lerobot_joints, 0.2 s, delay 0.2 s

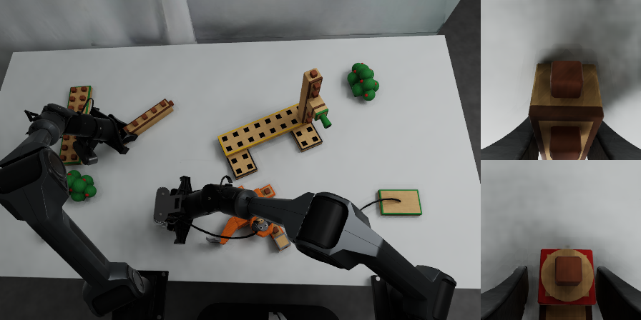R joints 64 138 -93 62 18 -81, 189 252 21, 0 70 -71, 100 0 0, 52. L joints 27 126 -80 -39 51 -76, 423 391 18, 32 -38 -87, 77 64 0, 31. Camera -2 -2 869, 37 8 -93, 2 -100 -8
{"right_j1.pos": 64.4, "right_j2.pos": 137.8, "right_j3.pos": -92.9, "right_j4.pos": 62.2, "right_j5.pos": 18.0, "right_j6.pos": -81.3, "right_grip.pos": 52, "left_j1.pos": 26.5, "left_j2.pos": 125.7, "left_j3.pos": -80.2, "left_j4.pos": -38.5, "left_j5.pos": 50.6, "left_j6.pos": -76.0, "left_grip.pos": 31}

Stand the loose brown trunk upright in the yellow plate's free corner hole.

{"right_j1.pos": 63.2, "right_j2.pos": 132.4, "right_j3.pos": -87.0, "right_j4.pos": 65.5, "right_j5.pos": 18.5, "right_j6.pos": -85.5, "right_grip.pos": 52, "left_j1.pos": 26.0, "left_j2.pos": 123.1, "left_j3.pos": -81.5, "left_j4.pos": -37.1, "left_j5.pos": 54.0, "left_j6.pos": -77.4, "left_grip.pos": 0}
